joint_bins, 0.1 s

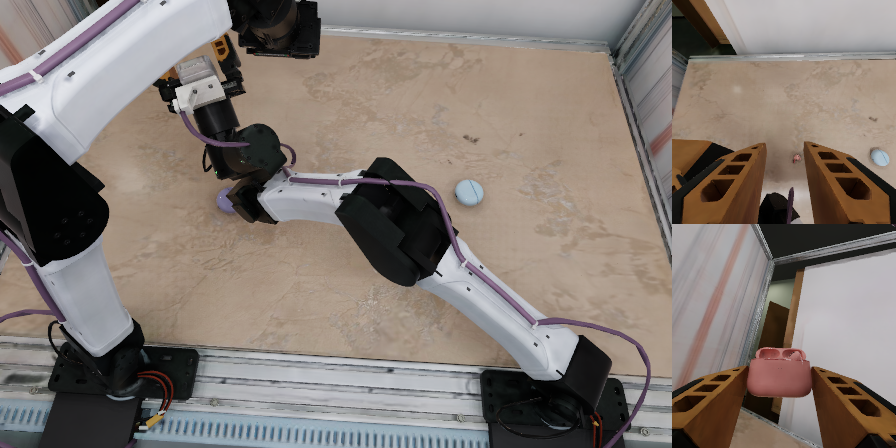R joints 60 160 122 80 25 -33, 394 238 271, 70 38 61, 35 -92 16, 60. L joints -34 103 108 -62 -21 -30, 401 102 274, 63 2 -78, 2 -100 -1, 31. Camera -125 8 716, 48 1 -87, 6 -100 2

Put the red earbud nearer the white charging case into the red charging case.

129 128 127 127 128 128 155 128 133 128 126 133 130 102
